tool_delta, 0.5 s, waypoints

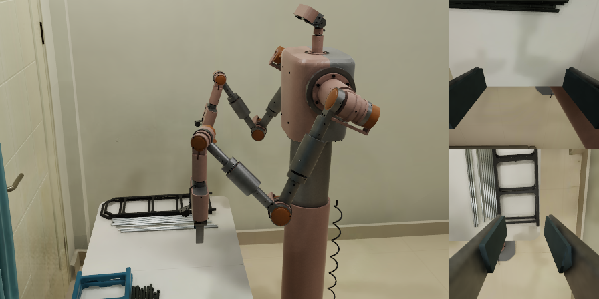R -104 749 2176, -29 95 -5, -8 3 100, 38. L -79 764 1359, -3 100 1, -12 -1 99, 78. Camera 1061, 0 34 94, 100 0 0

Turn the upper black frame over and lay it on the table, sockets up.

R570445616503510500496
